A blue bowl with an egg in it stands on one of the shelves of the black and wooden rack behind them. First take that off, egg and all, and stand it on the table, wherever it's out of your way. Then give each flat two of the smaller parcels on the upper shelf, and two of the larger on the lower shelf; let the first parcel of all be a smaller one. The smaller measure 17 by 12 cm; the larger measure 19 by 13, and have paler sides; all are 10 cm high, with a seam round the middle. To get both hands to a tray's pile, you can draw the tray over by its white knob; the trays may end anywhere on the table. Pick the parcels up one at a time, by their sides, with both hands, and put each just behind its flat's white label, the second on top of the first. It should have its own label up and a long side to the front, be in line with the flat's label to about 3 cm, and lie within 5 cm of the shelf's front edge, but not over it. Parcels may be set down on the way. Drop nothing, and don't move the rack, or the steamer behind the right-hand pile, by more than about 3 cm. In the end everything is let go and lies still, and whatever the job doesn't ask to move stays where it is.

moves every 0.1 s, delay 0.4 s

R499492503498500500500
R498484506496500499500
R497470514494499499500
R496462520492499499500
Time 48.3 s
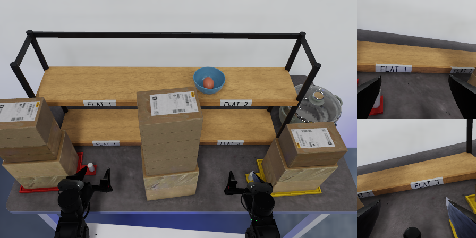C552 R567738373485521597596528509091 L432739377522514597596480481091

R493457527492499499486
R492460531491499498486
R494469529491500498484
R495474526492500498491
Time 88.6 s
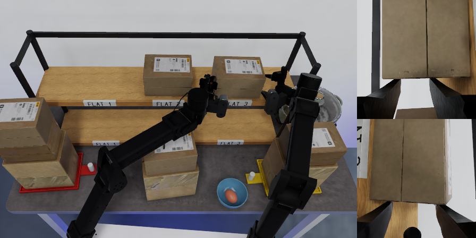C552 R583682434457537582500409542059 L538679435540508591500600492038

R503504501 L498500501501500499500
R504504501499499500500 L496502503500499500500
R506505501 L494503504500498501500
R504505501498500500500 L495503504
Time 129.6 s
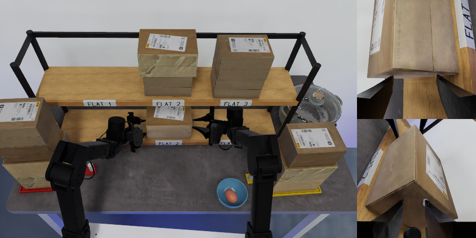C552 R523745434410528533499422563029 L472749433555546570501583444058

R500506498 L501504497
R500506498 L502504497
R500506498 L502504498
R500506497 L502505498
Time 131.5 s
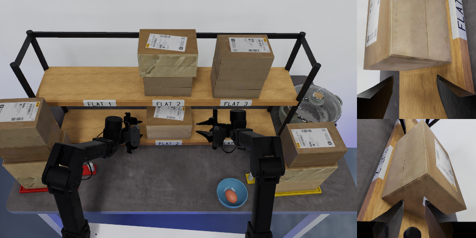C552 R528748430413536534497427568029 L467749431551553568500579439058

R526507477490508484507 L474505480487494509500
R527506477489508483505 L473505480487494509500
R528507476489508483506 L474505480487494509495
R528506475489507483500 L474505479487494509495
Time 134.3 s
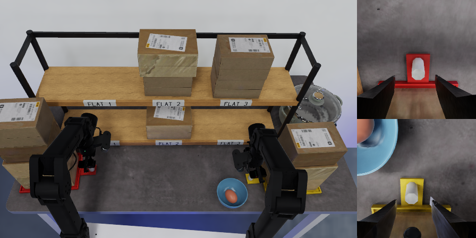C552 R582754383509600501492499600047 L419755392491600501509502400054

R502498499 L499499497
R501498499 L499499498
R501499499
hold
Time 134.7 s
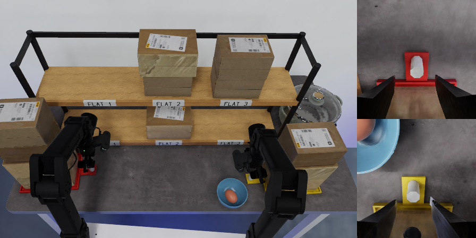C552 R583754382510599501492500600047 L418755392490600499509500400054

hold
hold
hold
R500509500 L500509500500500500494
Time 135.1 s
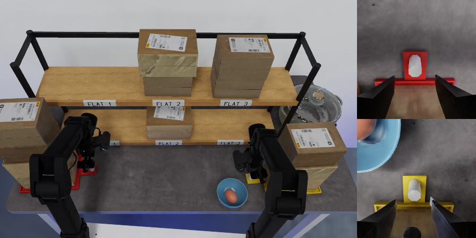C552 R583754382511599501492500600047 L418754391490599499509500400054

R500517500500499500500 L500518500500500500494
R500524501 L500525500500500500494
R500525503501498500500 L500526501
R500520503501498500494 L500520502501500500489
R500514503501498500494 L501515502501500500490
R500507503501499500488 L501508502501500500488
R500503502501499500488 L500504501501500500488
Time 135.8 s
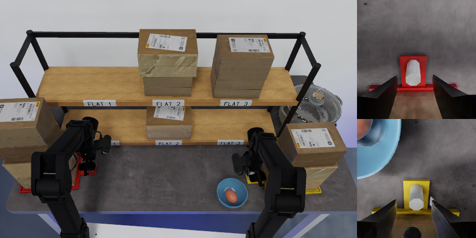C552 R583761381511599500492501600047 L418761390490599498509499400046

R500501501500499500488 L500502501500499500488
R500501500500499500488 L500502500500499500488
R500500500500499500488 L500501500500500500488
R500500500500499500488 L500501499500500500489
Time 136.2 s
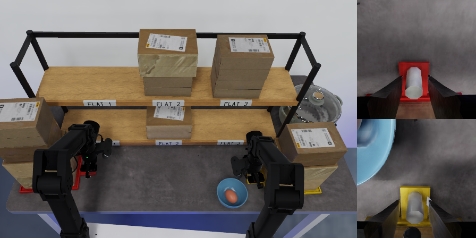C552 R583765382511599500491501600036 L418765391490599499509500400031

R500500500500500500489 L500501499500500500494
R500500500500500500489 L500501499500499500494
R500500500500500500494 L500501499500500500494
R500500500500500500494 L500501499500500500504
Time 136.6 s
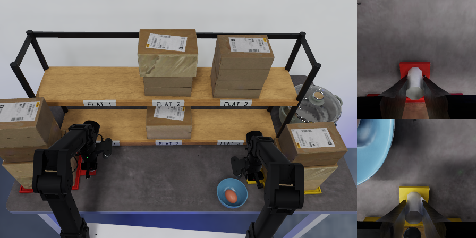C552 R583765382511599501491500600020 L418765391490599499509500400020

R496500502500501500494 L503501500
R493500504500502500504 L506501500
R488500507500504500500 L512501500
R483500510500504501500 L519500501
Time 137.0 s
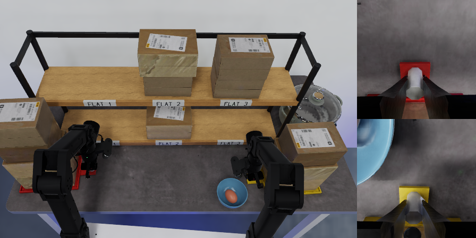C552 R583765382511599501491500600020 L418765391490599499509500400020

R476500513500505502500 L528501501499501496500
R472500515500506502500 L534501503500501494500
R468500516500507503500 L539501503500501494500
R467501515500507503500 L541501503500501493500
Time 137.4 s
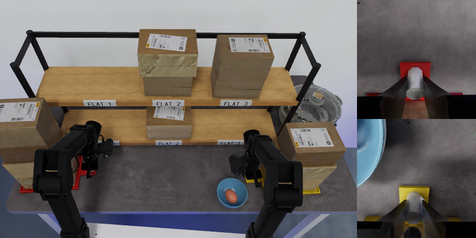C552 R582765384513599500494501600020 L418765391486599499509500400020

R467500515501507503500 L542501503500501492500
R466500514500506503500 L542501503500501492500
R465500514500505504500 L544501503500501492500
R465500513501504504500 L544501503500501492500
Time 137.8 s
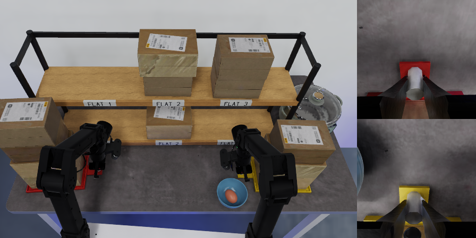C552 R573765389514599499501501600020 L426765391483599498508500400020

R464500511500503504500 L545501503500501492500
R463500511500503504500 L546501503500501492500
R462500509500501504500 L547501503500501492500
R462500506500500504500 L547502503500501492500
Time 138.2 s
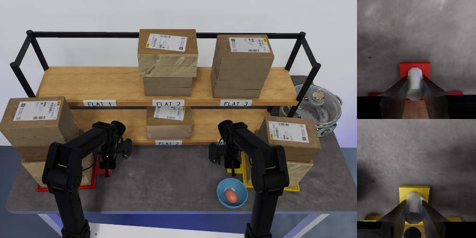C552 R563765394515599498507501600020 L436765392483599498507500400020

R461501503500499504500 L547501503500501492500
R461500502500498504500 L547501503500501492500
R473500501500499504500 L536502502500501492500
R476501499500499504500 L533502501500501492500
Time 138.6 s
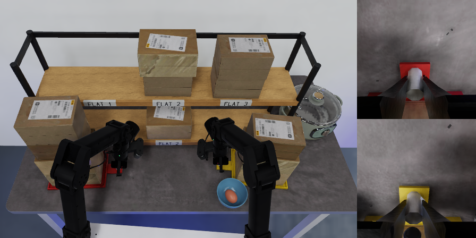C552 R552765398515599498508501600020 L447765393483598499506500400020

R476501499500498503500 L533502503500501492500
R473500498500498503500 L536501502500501492500
R480501498500498503500 L529501502500501492500
R484501499500499504500 L526502502500500492500
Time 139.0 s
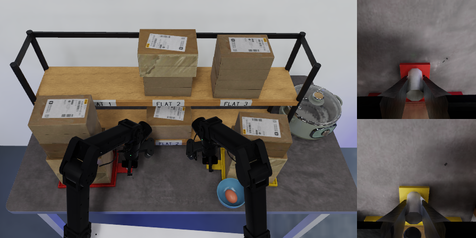C552 R542765398514599499505501600020 L456765394483599499504500400020

R484501500500499504500 L526501502500500492500
R482500499500499503500 L527501502500501492500
R482500498500499503500 L527501502500501492500
R485501499500499504500 L524501502500501493500
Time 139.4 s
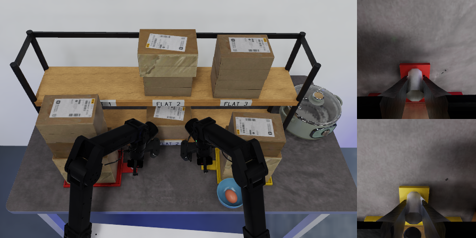C552 R537765397515599499503501600020 L461765394483599499503500400020

R486501500500499504500 L524501501500501493500
R485500500500499504500 L524501501500501493500
R484500499500499504500 L523501501500501493500
R486501499500499504527 L520501501500501493526
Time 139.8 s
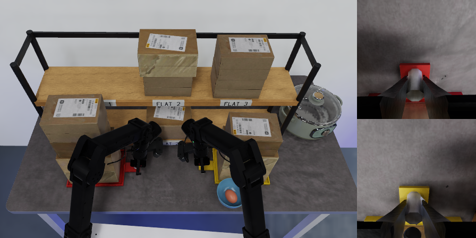C552 R534765397515599499501501600020 L464765395483599499504500400020

R489501500500500503527 L518501501500501493526
R494501501500500502518 L510500502500500496517
R498501501 L503500502
R498501500 L502500501
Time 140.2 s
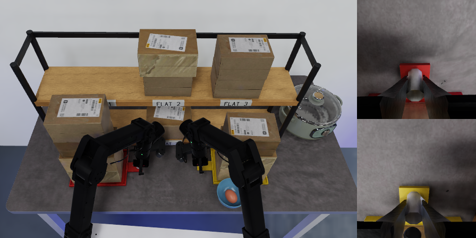C552 R532765396514599499500501600024 L468765395485599499503500400024

R498501500
hold
hold
hold
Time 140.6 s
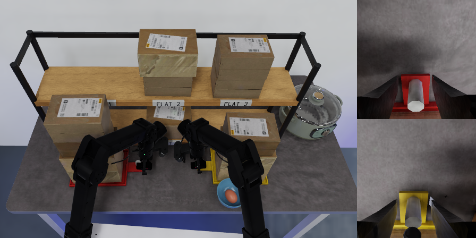C552 R530765396512599500499500600046 L471766395489599499503500400045

hold
hold
R498497501502500501500 L500493498501502499500
R497494501504499502500 L499485496502504498500
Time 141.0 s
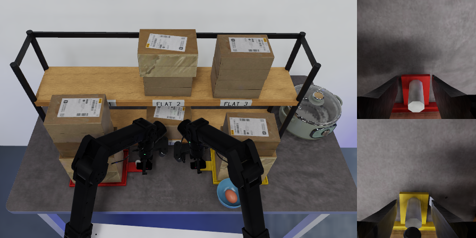C552 R529765396512599500499501600046 L472766395490599499503500400045

R494490501506498503500 L498477494503505498500
R493488501507497504500 L498474491503506498500
R491486501508497504500 L496471488503508498500
R489484501509496503500 L495468488504509498500
R485482501511495503500 L494465487505509497500
R485481501512495503500 L494464486505510497500
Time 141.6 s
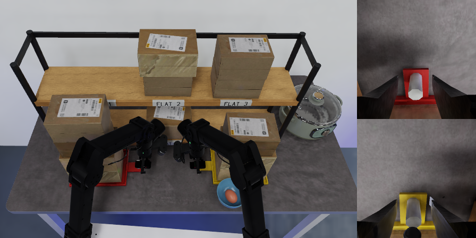C552 R528763396509600504498496600046 L471759395493600503500503400045

R487483502511496502500 L494470488504509498500
R484480502512496503500 L494466486505510497500
R480476501515495503500 L492459483507511496500
R476472500517494504500 L491453480508512495500
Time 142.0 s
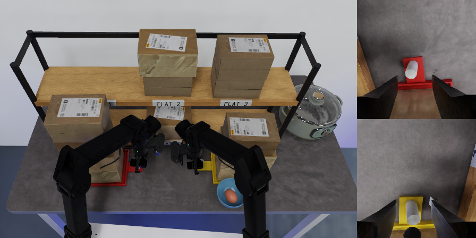C552 R523757395503599515494485599046 L470746391498599511490510401045

R475471501517495505500 L491455480508512495500
R476472501517495505500 L491457481509512494500
R476471500517495505500 L490457480510512494500
R476471499517495504500 L489458480510512494500
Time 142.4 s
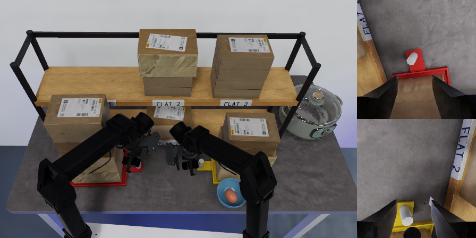C552 R516749395497595530488470595046 L468731386505598519479520404045

R475470500517495504500 L487459480511511494500
R476470499517496505496 L484461480511510494500
R476469499517496505495 L482462481511509494500
R478471499516496505500 L480467484511506494500
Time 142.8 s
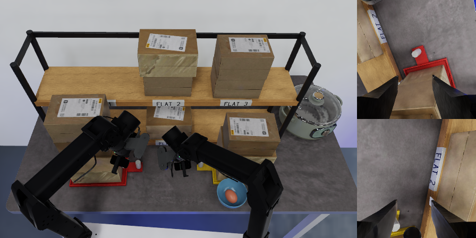C552 R506740393488587547483451586046 L465714379516594530469534411045

R480473499515497505500 L478471488510504494500
R482474499514498504500 L475474492510502495500
R482474498513498504500 L474475493510501495500
R482473498513497505500 L473476495510500495500
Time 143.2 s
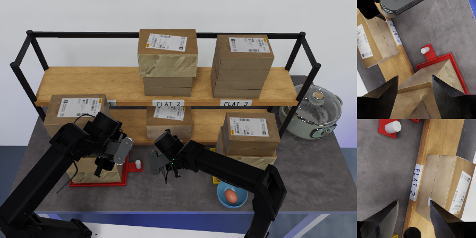C552 R497730391478576561481435574042 L459699371528587541463550422045

R482471498514497505500 L473478497510499496500
R481471497514498505500 L473479499510497497500
R481471496514498505500 L473479499511496497500
R481470496514498506500 L473479501512495498500
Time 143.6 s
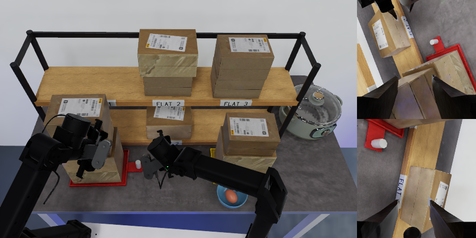C552 R489722389472565570481424562042 L449689369534578552466562429045

R481468495514499506500 L474480502512494499500
R481468494514499506500 L473483505512494499500
R481468494514499506500 L472485506511494499500
R482468495513499506500 L473488507511496498500
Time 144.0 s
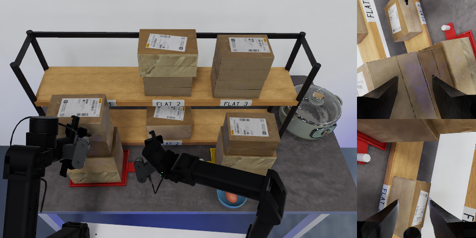C552 R482714386464552577482415549042 L437681369532570564475572435045

R483468494513499506500 L472491509510496498500
R484469493513500506500 L472495509509498497500
R484470493512500506500 L471498509509499496500
R484469493512500506500 L471502509509501494500
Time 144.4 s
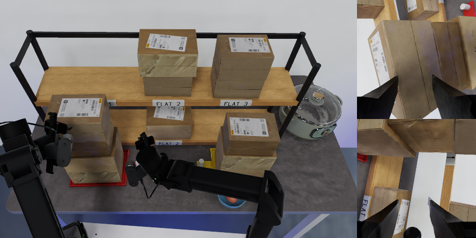C552 R474704383458538582486408535042 L424674372524559577484581443045

R486470493511500506500 L472504509508503494500
R492478496508501505500 L484503505506503496500
R493480496507501505500 L490506506505505495500
R493480496507501505500 L492506508505506495500
